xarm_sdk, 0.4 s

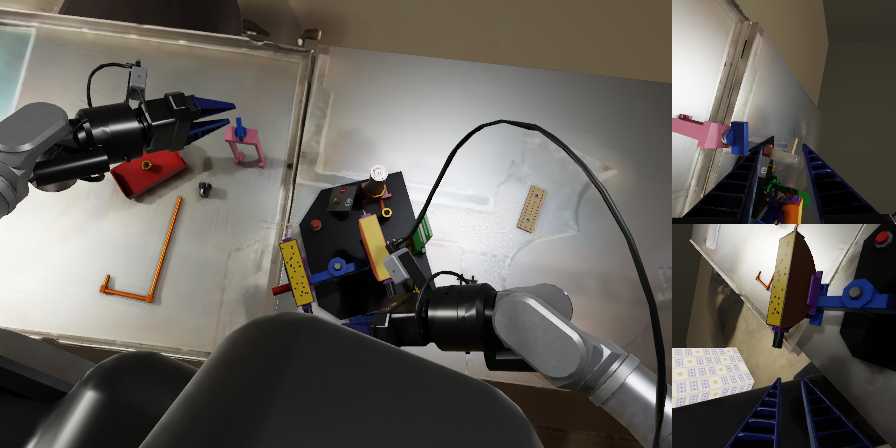R 189 -7 168, -22 77 -60, 58 -39 -72, 22. L 445 314 181, 69 -58 -43, 31 -31 90, 43. Camera 140 -1 973, 23 9 -97, 35 -94 0
right.set_servo_cartesian([188.6, -6.9, 167.9, -129.8, -20.9, 32.8])
right.set_gripper_position(181)
left.set_servo_cartesian([444.7, 314.4, 180.6, 115.8, -1.9, 49.3])
left.set_gripper_position(351)

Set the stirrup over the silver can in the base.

right.set_servo_cartesian([188.6, -6.9, 167.9, -129.9, -20.9, 32.8])
right.set_gripper_position(177)
left.set_servo_cartesian([438.7, 315.6, 177.3, 110.1, 0.5, 75.5])
left.set_gripper_position(358)
